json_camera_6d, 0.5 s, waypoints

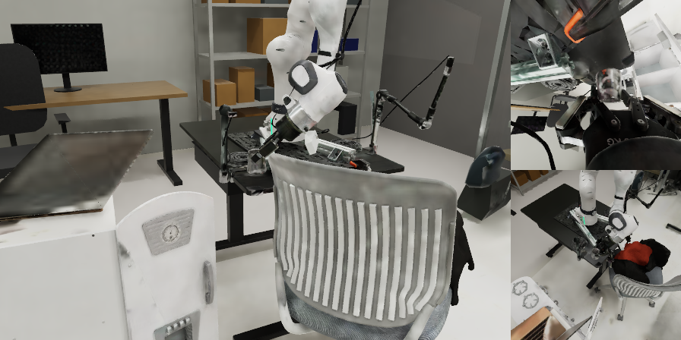R 4 -45 1323, -70 60 38, -21 34 -92, 55. Camera 639, 0 -94 -35
{"arm": {"position": [0.004, -0.045, 1.323], "rotation": [0.680, 0.724, 0.117, -0.208, 0.343, -0.916], "gripper": 0.055}}

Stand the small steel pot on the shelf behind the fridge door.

{"arm": {"position": [-0.136, -0.039, 1.259], "rotation": [0.600, 0.797, -0.065, -0.492, 0.303, -0.816], "gripper": 0.016}}
